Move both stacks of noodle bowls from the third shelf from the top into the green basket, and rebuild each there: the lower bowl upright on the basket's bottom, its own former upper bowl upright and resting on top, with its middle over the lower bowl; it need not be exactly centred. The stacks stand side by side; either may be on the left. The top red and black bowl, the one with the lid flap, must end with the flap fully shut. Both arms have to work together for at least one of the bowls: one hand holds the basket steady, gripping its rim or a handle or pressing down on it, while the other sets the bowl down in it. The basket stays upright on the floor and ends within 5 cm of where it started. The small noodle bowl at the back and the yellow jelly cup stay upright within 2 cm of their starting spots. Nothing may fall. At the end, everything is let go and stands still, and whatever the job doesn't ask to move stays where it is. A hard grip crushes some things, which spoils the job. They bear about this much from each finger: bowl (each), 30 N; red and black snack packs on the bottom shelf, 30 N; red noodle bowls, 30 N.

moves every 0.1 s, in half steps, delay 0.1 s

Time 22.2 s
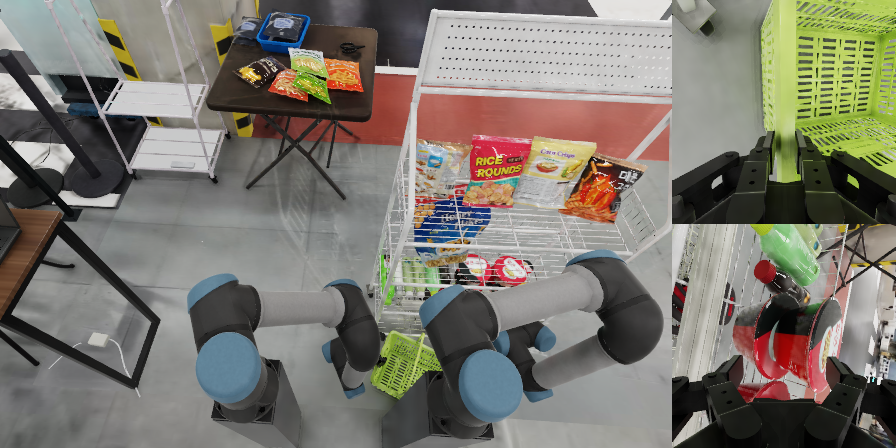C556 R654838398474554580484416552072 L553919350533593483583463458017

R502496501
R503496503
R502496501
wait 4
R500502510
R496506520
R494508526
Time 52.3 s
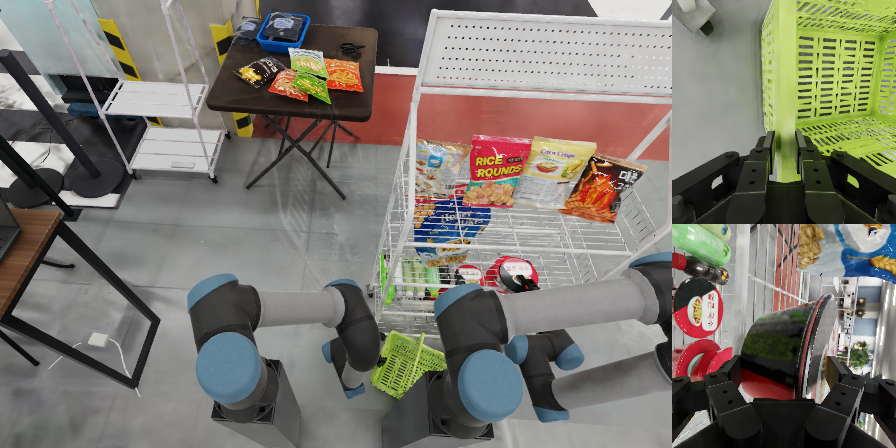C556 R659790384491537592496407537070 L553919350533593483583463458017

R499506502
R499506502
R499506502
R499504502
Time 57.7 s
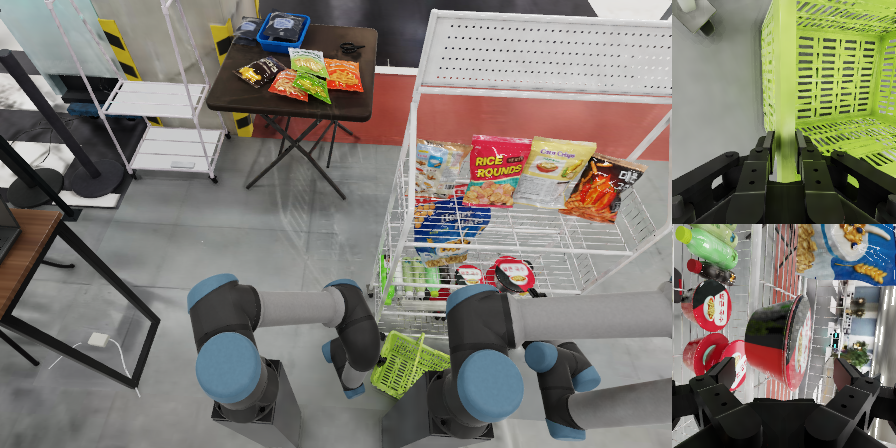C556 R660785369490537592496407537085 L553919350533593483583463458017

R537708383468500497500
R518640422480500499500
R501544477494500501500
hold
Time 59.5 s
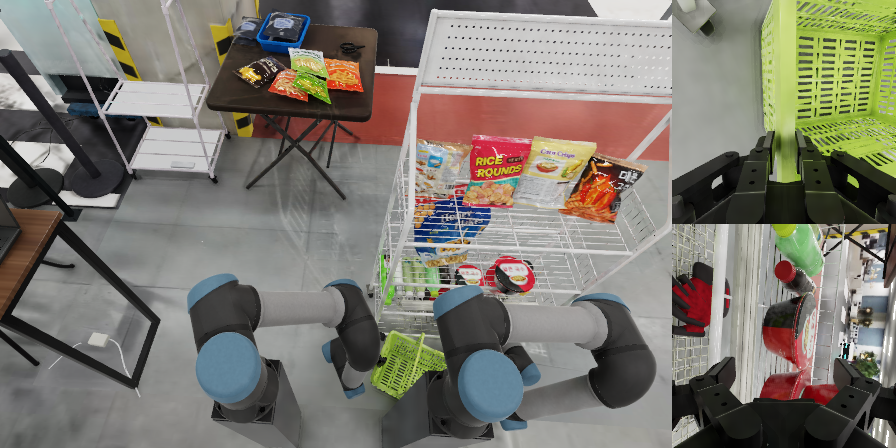C556 R653848384486539591494408539085 L553919350533593483583463458017

hold
hold
R498508509500500500464
R497516516500500500464
R497522523500500500460
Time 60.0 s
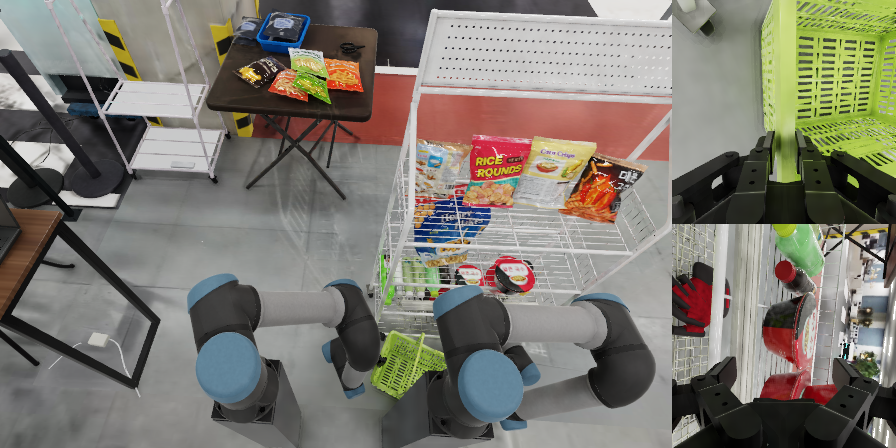C556 R653850385486539591494408539068 L553919350533593483583463458017

R495520525500500500462
R494520526500500500460
R492520525500500500469
R492520525500500500482
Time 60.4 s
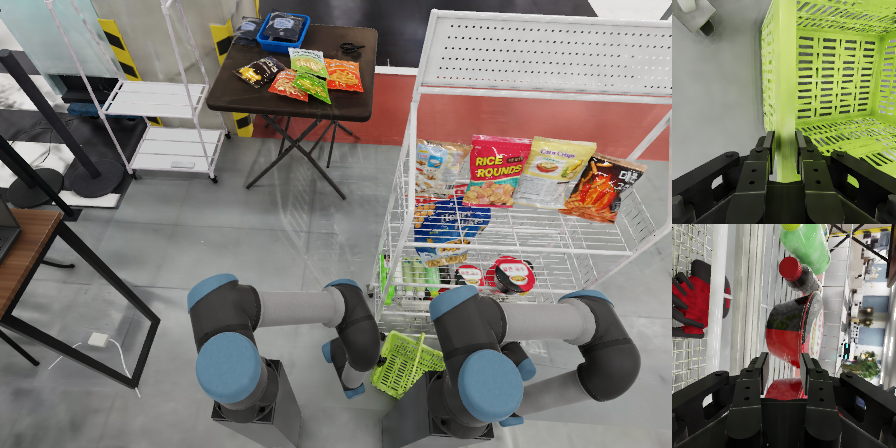C556 R652853389486539591494408539014 L553919350533593483583463458017

R492520525
R494520526
R494520526
R493518528
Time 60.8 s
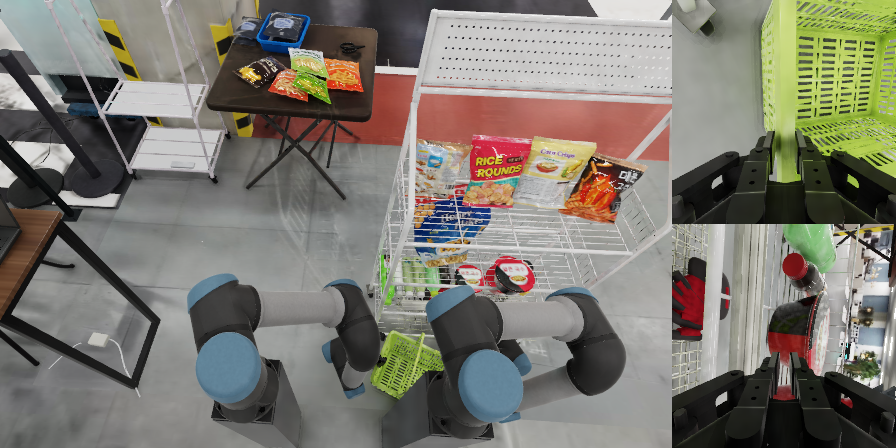C556 R652857394487539591494408539011 L553919350533593483583463458017

R494516526
R495510519
R494508516
R493508518
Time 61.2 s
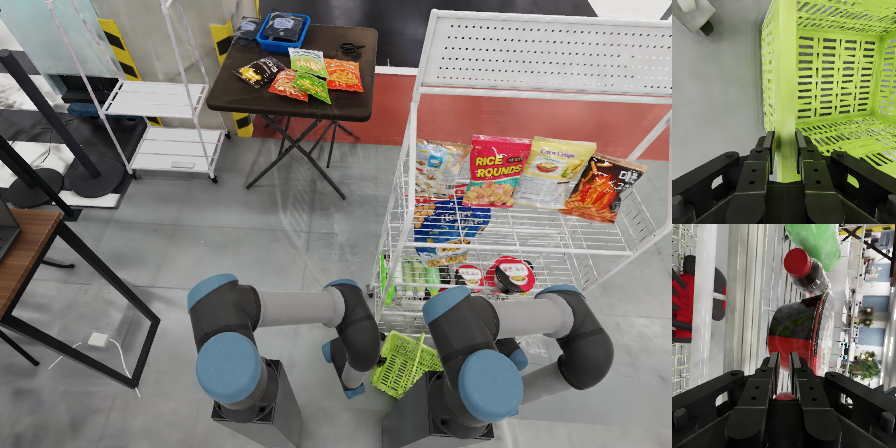C556 R651858398486539591494408539011 L553919350533593483583463458017

R493508518
R494502516
R496498515
R497492513503500500500
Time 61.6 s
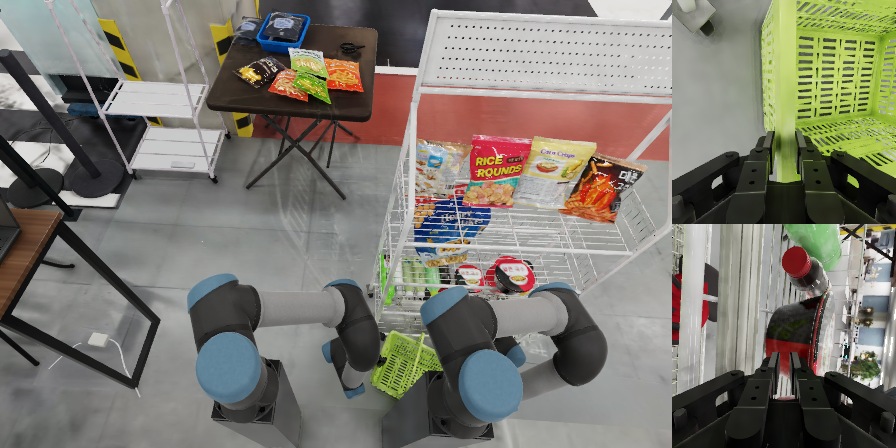C556 R651859401486539591494408539011 L553919350533593483583463458017

R497488510504500501500
R495484512506498502505
R494484513504498501505
R497486516506500499510
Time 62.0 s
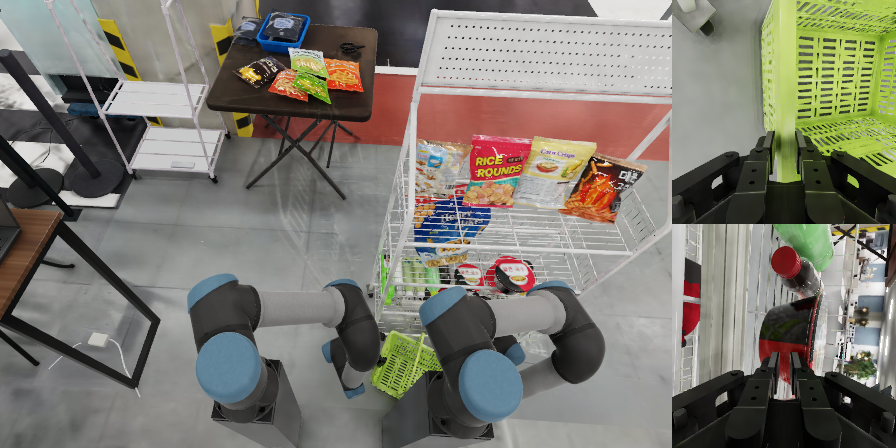C556 R650857403485537592495407536016 L553919350533593483583463458017

R500486516506500499505
R500492513504500501513
R498494509503500500509
R499496507503500500508
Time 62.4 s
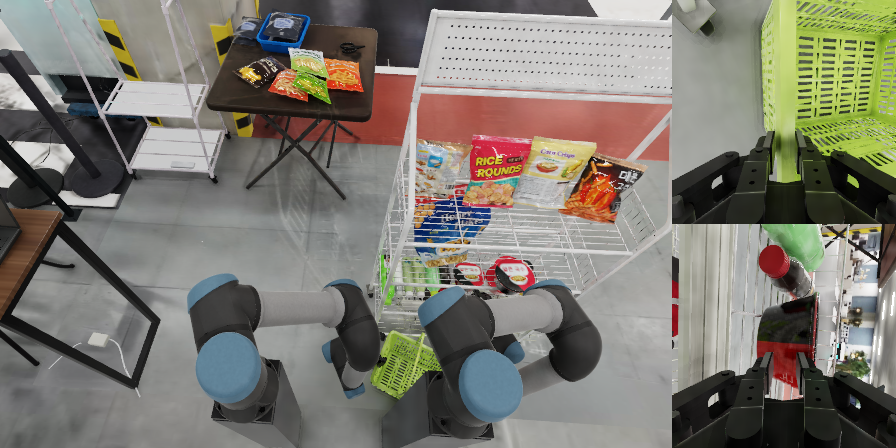C556 R650855405486534593495406534029 L553919350533593483583463458017

R498496506
R498498506
R498498506
R498498506
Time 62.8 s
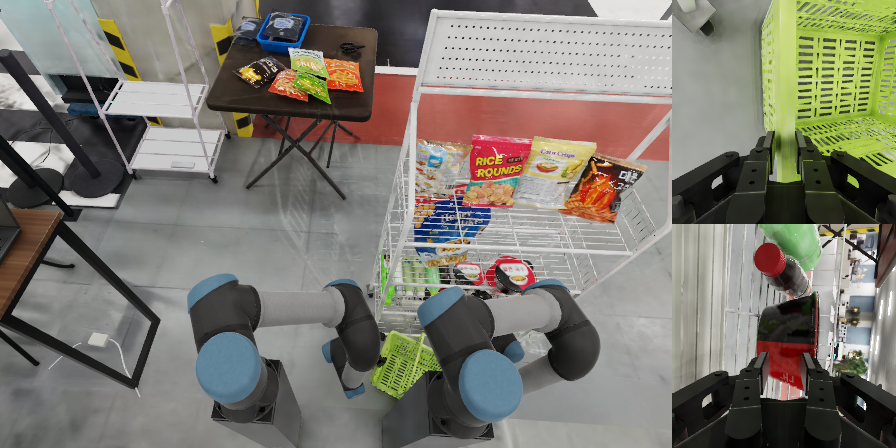C556 R650854406486533593495406533030 L553919350533593483583463458017

R496500505502500501509
R497500503502500501509
R499500502502500501508
hold
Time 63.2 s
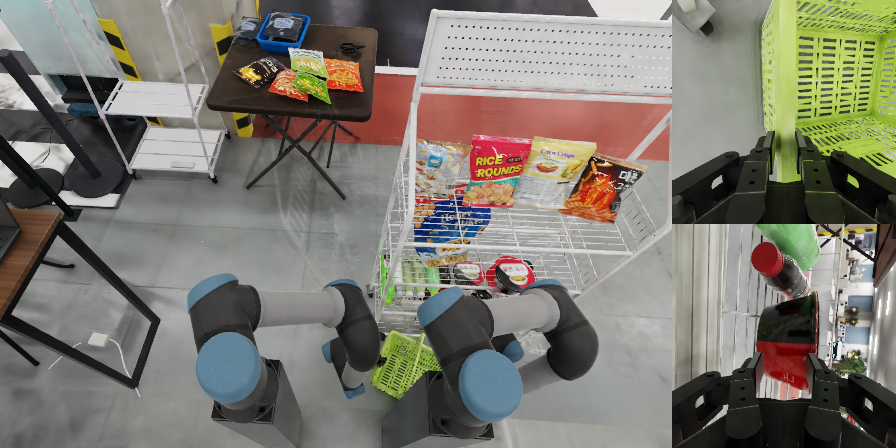C556 R650854406486533593495405532038 L553919350533593483583463458017

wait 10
R499496504
R498490509
R497486513
R501486514
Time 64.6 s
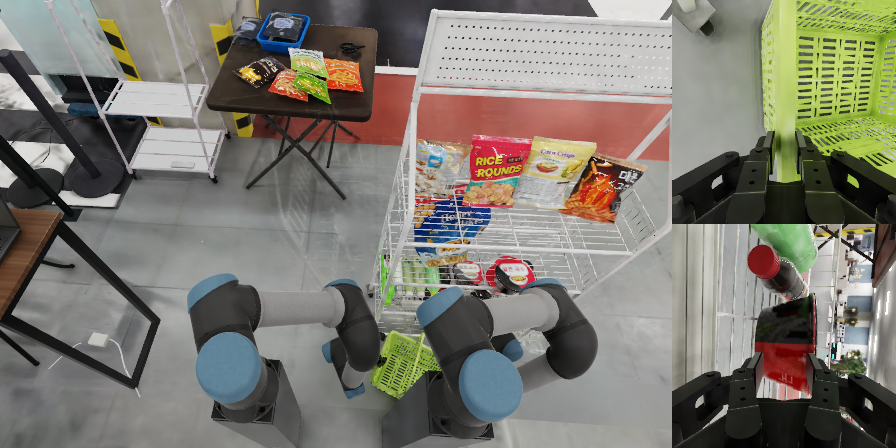C556 R649853407485532594496405532038 L553919350533593483583463458017

R503486515
R506486515
R506484515
R506484515
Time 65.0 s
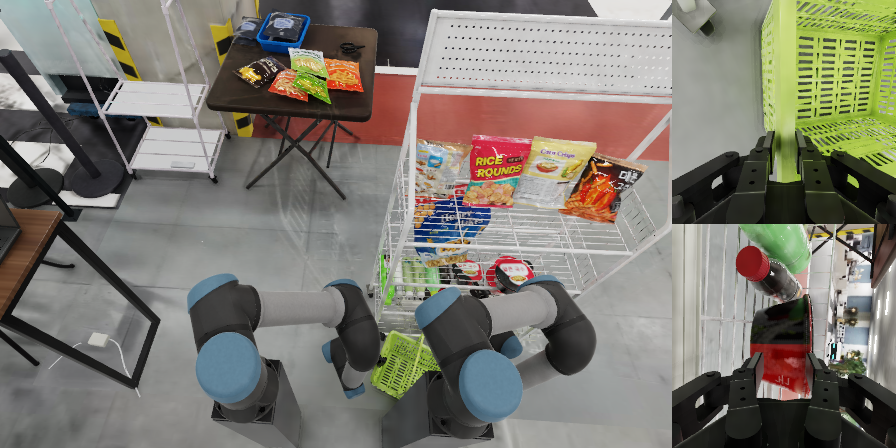C556 R648852410485532593496405532038 L553919350533593483583463458017

R504484517
R504486517
R504486517
R506486518
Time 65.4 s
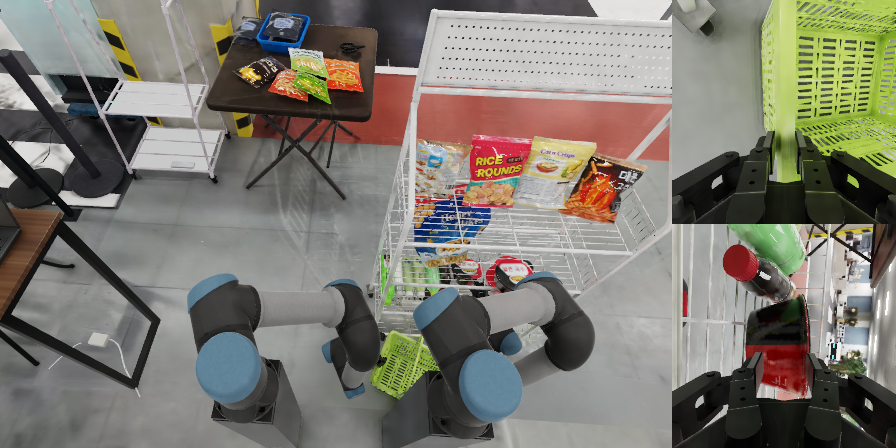C556 R647849412485532593496405532038 L553919350533593483583463458017

R508488512
R508492506
R509496502
R509496502
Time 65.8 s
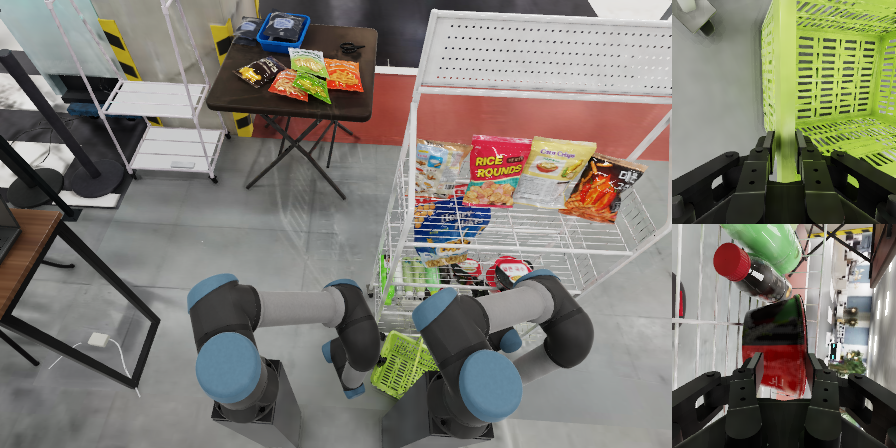C556 R647849414485532593496405532038 L553919350533593483583463458017

R509496502
R507496501
R504498501
hold
hold
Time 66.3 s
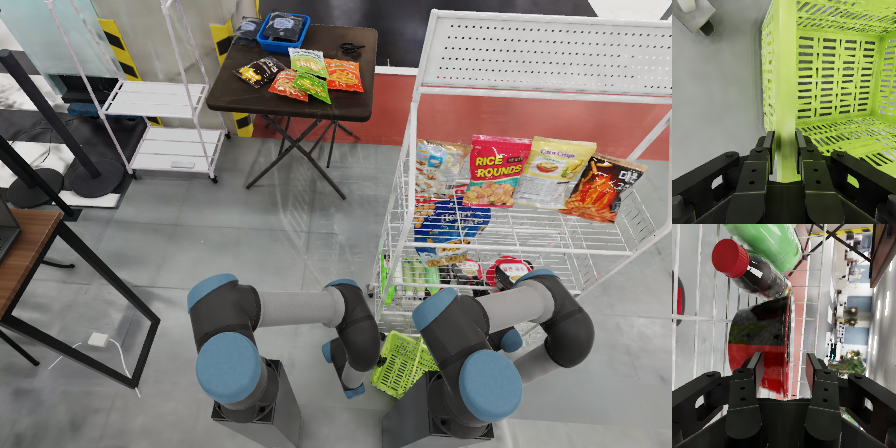C556 R648848414486532593496405532038 L553919350533593483583463458017

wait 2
R500496503503500500500
R498492506
R495488509506500499500
R492488509504500501500
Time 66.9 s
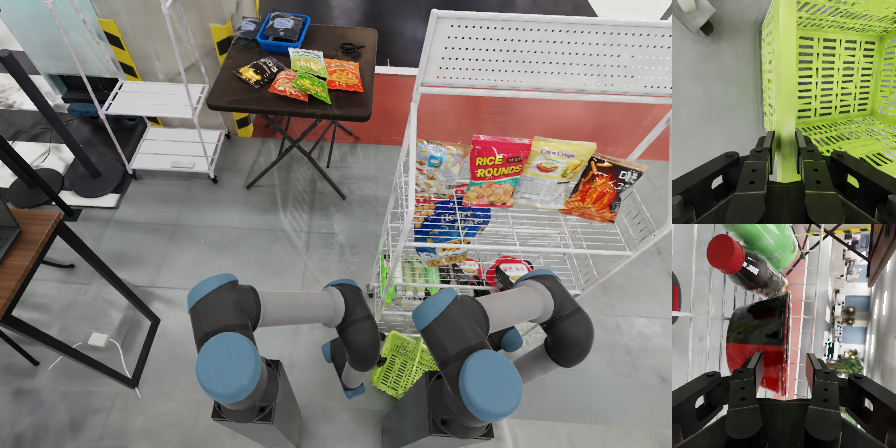C556 R648847415486531594495405531038 L553919350533593483583463458017

R494490511507500501500
R492492509506498502500
R494492511506498502500
R491492511506498502500
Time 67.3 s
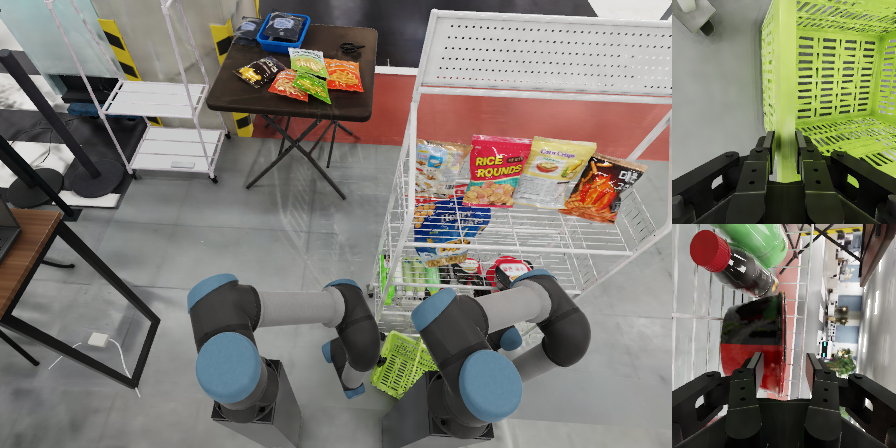C556 R648845417486528595496404527038 L553919350533593483583463458017

R493492512
R491492511506500502500
R490492510
R491492511506500502500
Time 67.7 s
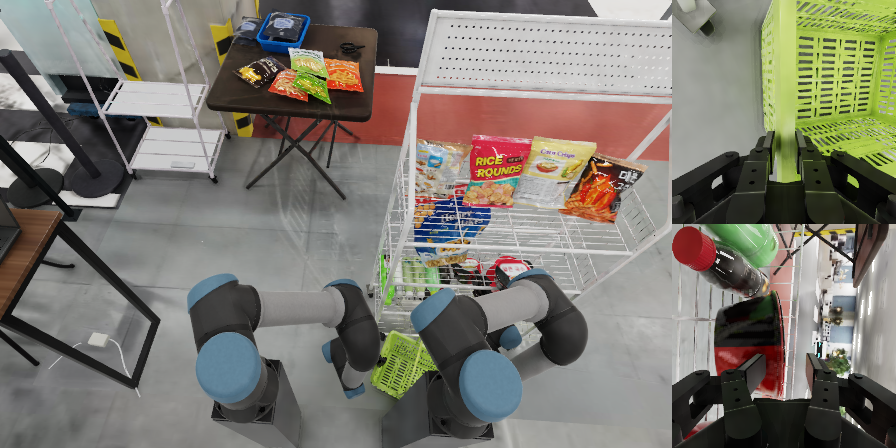C556 R648843419486525596496403524038 L553919350533593483583463458017

R488494511506498499500
R493494512507500501500
R491498508
R492502504
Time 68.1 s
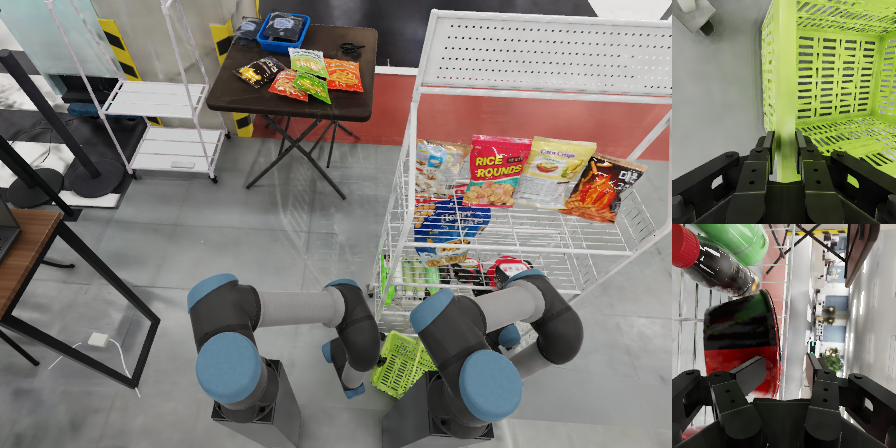C556 R648841421486521597497402520038 L553919350533593483583463458017

R491506498
R491506498
R491506498
R493504499
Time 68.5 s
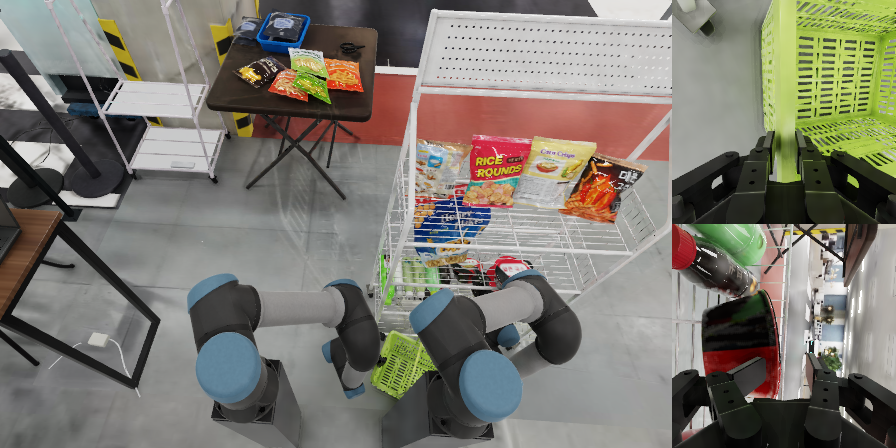C556 R647841421486521597497402520038 L553919350533593483583463458017

hold
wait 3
R500496500
R500492500
R501490498
